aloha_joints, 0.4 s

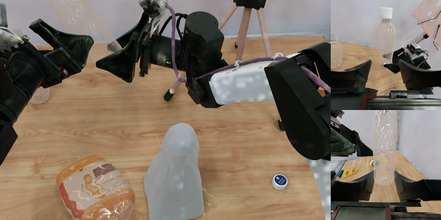R joints 27 126 82 54 -46 12, 461 75 213, 29 95 11, 96 -28 -10, 56. L joints -19 81 41 43 2 -35, 419 140 267, 94 -34 5, -31 -76 57, 88. Camera -121 1 707, 65 -5 -76, -7 -100 0
[-0.330, 1.406, 0.717, 0.749, 0.027, -0.605, 0.98, 0.479, 2.199, 1.428, 0.942, -0.794, 0.217, 0.62]

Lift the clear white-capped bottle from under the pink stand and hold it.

[-0.356, 1.547, 0.830, 0.766, 0.003, -0.597, 0.98, 0.479, 2.199, 1.428, 0.942, -0.794, 0.217, 0.18]
